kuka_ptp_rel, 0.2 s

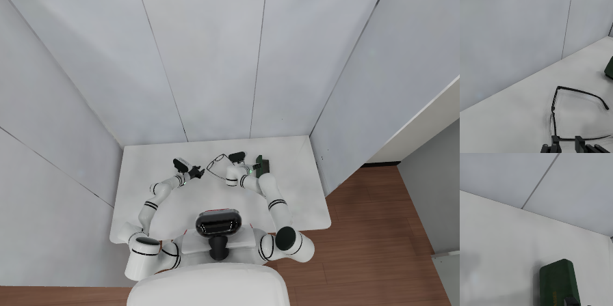R joints 73 113 -155 -41 34 73 70, 498 -224 92, 51 -48 -72, -9 -85 51, 0. L joints -24 -106 104 75 123 41 -150, 483 100 118, 57 -50 -66, -66 -75 0, 25. Camera -107 -34 1363, 48 -3 -88, -7 -100 -1

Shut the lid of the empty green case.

R: PTP_REL {A1 -0.80, A2 -1.03, A3 -0.30, A4 -1.72, A5 -0.22, A6 0.20, A7 0.40}
L: GRIP(25.5)
